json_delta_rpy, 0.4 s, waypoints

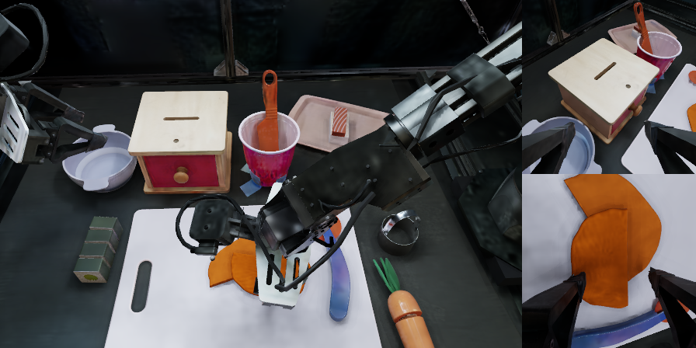R -52 -68 34, 23 12 -97, 96 -18 20, 63. L 88 183 177, 49 -66 -57, -78 -62 5, 63. Camera -315 -37 537, 65 -3 -76, -4 -100 0

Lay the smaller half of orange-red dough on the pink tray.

{"right": {"position": {"x": -10.9, "y": 12.4, "z": 12.9}, "rotation": {"roll": 2.8, "pitch": 0.4, "yaw": 1.8}, "grip": 1.00}, "left": {"position": {"x": -0.1, "y": -0.1, "z": 0.1}}}
